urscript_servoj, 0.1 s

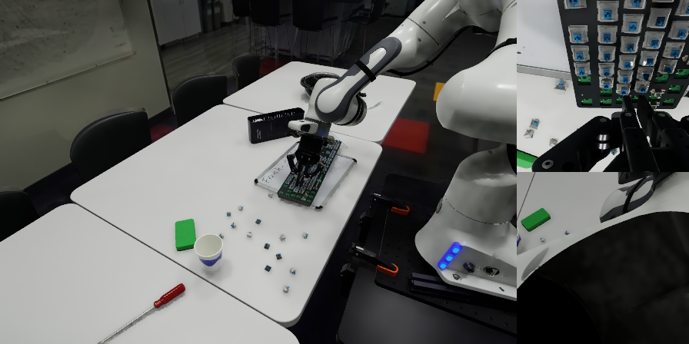R joints -85 55 45 -129 -32 148 -112, 424 -153 64, 3 47 -88, -100 -5 -6, 12. Camera 154 567 689, 41 -68 -60, -87 -50 -2
servoj([-1.4750, 0.9603, 0.7811, -2.2506, -0.5593, 2.5900, -1.9564])
rq_move(221)

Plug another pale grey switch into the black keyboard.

servoj([-1.3900, 0.8507, 0.8046, -2.2852, -0.5582, 2.6102, -1.7726])
rq_move(189)
